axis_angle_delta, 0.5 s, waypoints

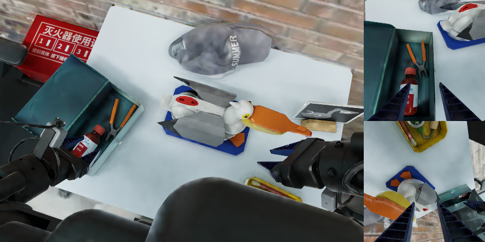R 272 -118 204, 2 45 -89, -82 52 24, 43. L 195 302 106, 68 -31 -67, -30 -94 13, 56. Camera 128 35 872, 25 8 -97, 29 -96 0

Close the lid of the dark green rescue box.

right position: 0.0 0.0 0.0; rotation: 0.90 0.40 -0.19 0.1; gripper: 4.4
left position: -3.5 7.3 0.1; rotation: -0.74 -0.41 0.54 15.1; gripper: 5.7
